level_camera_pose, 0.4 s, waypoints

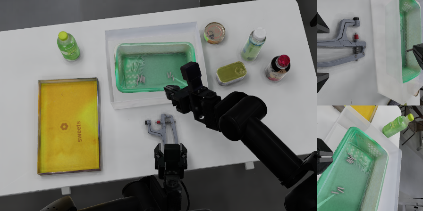R 33 1234 398, -58 66 48, 78 27 56, 3. L 39 1326 231, 0 64 77, 100 0 0, 63. Camera 1368, 0 96 27, 100 0 0
R508809350442566548578527556003 L510831308500564577600500500063

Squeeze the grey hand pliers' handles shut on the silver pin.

R512811365453569555585519549000 L510832307500564577600500500063
